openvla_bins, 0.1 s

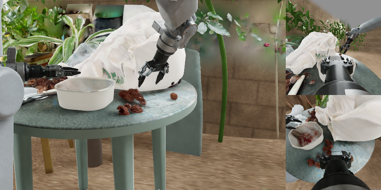R 19 -42 1131, -34 68 66, 80 -16 58, 82. L -251 -92 1107, 93 -5 36, 36 26 -90, 58. Camera 359, 0 -96 -29

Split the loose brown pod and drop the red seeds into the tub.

139 127 130 126 141 131 206 128 128 128 128 128 128 146
